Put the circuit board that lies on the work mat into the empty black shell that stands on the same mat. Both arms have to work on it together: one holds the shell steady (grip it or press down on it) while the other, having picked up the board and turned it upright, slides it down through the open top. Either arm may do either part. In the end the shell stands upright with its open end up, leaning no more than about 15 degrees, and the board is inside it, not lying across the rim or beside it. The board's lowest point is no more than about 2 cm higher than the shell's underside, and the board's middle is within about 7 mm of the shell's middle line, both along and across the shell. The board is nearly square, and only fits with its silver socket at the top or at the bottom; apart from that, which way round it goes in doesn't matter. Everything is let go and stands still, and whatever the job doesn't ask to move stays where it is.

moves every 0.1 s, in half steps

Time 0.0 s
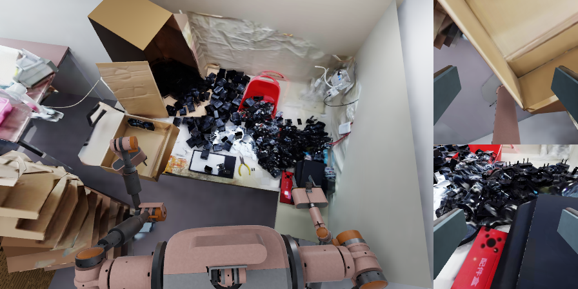C565 R607793339497538592600502503078e582766193 L401790349502600499572500570078e420768291

R490496508498498496469 L508496500498510496465
R475496511496494492469 L516492503498518494465
R449486530497488482487e503518524 L534484508497538486483e467492514
R426480545495482474500e498526542 L550478508495556480500e459486524
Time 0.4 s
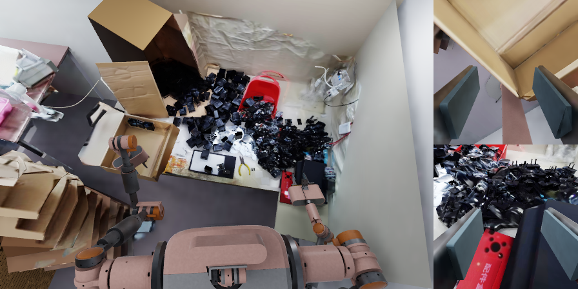C565 R601792344496542591599491509049e581769198 L406789349509599496584494554045e417767292

R399474557492474464500 L559474513497572474500
R387472565488470461500 L569474515502580468500
R375474564486466463500e489544604 L573478518506582462500
R373478558486462463500e517548613 L573484518508580462500e463480522
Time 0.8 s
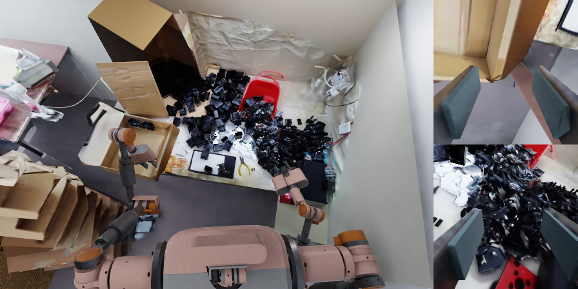C565 R579787356489552584589467532048e576776217 L421784352529595488595470497044e413763298

R372490548484452459500 L573492518512576461500e457484516
R366498544480450463500 L569496517518578459500
R364512534475446469500e527526655 L569506521522574457500
R363520523473442473500e542518662 L571512523524570455500
